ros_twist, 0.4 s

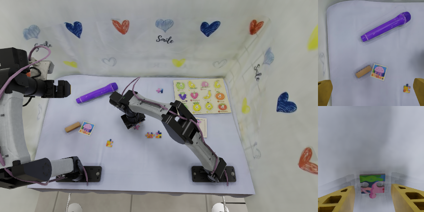R 246 66 23, -1 -1 -100, 52 -86 0, 41. L 268 352 308, 47 0 -89, 1 -100 1, 94. Camera -114 -46 907, 46 -1 -89, 0 -100 1

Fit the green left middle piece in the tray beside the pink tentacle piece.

right_twist: {linear: {x: 0.001, y: 0.001, z: -0.006}, angular: {x: 0.00, y: 0.00, z: 0.00}}
right_gripper: {position: 0.040}
left_twist: {linear: {x: 0.000, y: 0.000, z: 0.000}, angular: {x: 0.00, y: 0.00, z: 0.00}}
left_gripper: {position: 0.094}
